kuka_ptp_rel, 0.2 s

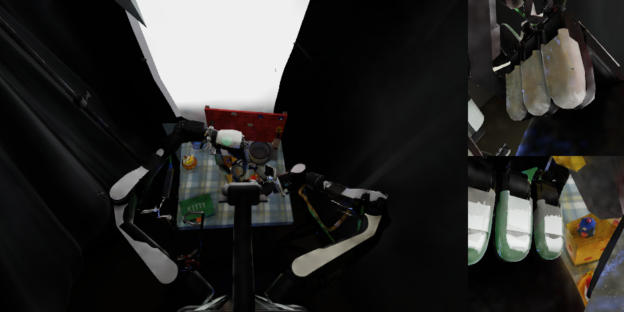R joints -36 -60 64 -90 62 -143, 361 -1 213, 69 72 1, 66 -63 40, 44, tips 49 113 70, 59 50 82, 27 85 -5, 45 78 -12, 57 81 -32. L joints 2 -77 88 -88 69 124, 354 8 251, -89 -27 -36, 19 -95 24, 47, tips 36 -109 74, 40 -39 82, 18 -76 6, 34 -76 -8, 48 -75 -21. Camera -30 3 1076, 47 2 -88, 1 -100 -1

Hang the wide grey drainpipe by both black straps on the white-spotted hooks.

R: GRIP(0.0)
L: GRIP(0.0)
